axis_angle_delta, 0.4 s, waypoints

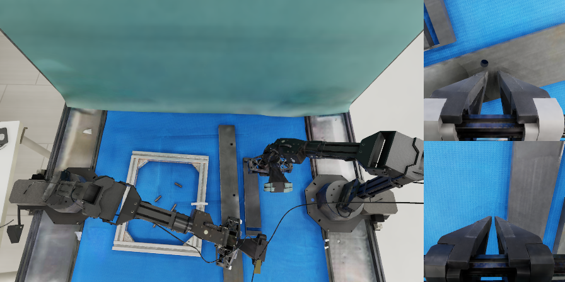R 96 -224 37, -17 3 -99, -7 100 4, 3. L -149 -103 29, -7 -22 -97, -97 25 1, 10. Camera -166 -27 971, 39 0 -92, 3 -100 1

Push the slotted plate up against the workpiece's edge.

right position: -5.6 -0.6 -1.9; rotation: -0.40 0.90 0.20 3.9; gripper: 0.2
left position: 0.2 0.6 -1.4; rotation: 0.96 -0.24 0.14 1.9; gripper: 0.9
